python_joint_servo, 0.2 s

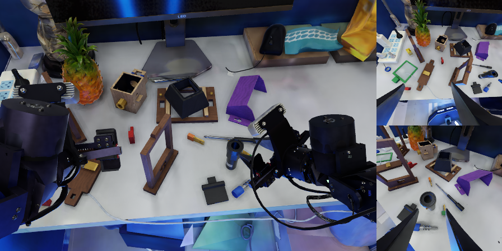R joints 4 76 29 13 -20 -14, 352 -221 96, 72 38 -57, 46 -89 0, 50. L joints -41 84 69 -27 -24 -19, 371 99 213, 75 -12 -66, -15 -99 1, 88. Camera 71 -12 607, 59 -15 -80, -25 -97 0
right.servo_j([0.070, 1.334, 0.498, 0.226, -0.341, -0.248])
right.gripper.move(0.050)
left.servo_j([-0.709, 1.468, 1.204, -0.473, -0.424, -0.338])
left.gripper.move(0.088)

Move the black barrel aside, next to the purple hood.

right.servo_j([0.085, 1.368, 0.471, 0.298, -0.339, -0.238])
right.gripper.move(0.049)
